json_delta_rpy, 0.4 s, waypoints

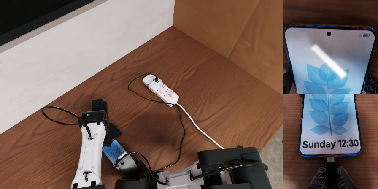R 283 -32 15, 69 0 -72, 3 -100 3, 11. L 410 -29 14, -1 1 -100, 3 -100 -1, 76. Camera 144 -3 784, 39 -33 -86, -66 -75 -1

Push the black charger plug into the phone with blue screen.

{"right": {"position": {"x": 13.3, "y": 1.1, "z": 3.3}, "rotation": {"roll": 0.1, "pitch": -0.8, "yaw": 0.0}, "grip": 0.00}, "left": {"position": {"x": -5.0, "y": 0.7, "z": 0.0}, "rotation": {"roll": -0.1, "pitch": 0.3, "yaw": 0.0}, "grip": 0.67}}
